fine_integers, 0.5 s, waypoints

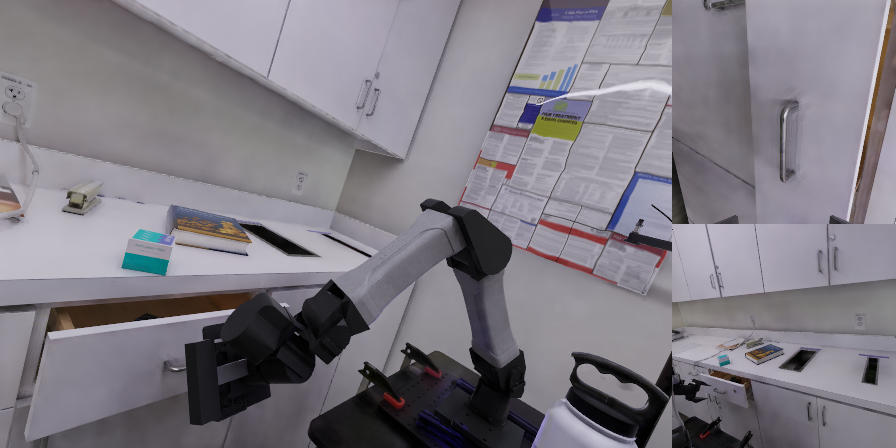R 340 339 -77, 81 -2 -58, 58 1 81, 74. Camera -37 708 259, 59 -80 -12, -74 -59 31
33978,33873,-7719,16438,16430,8285,7370

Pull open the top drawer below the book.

41274,35316,-13018,15715,15624,9067,4110
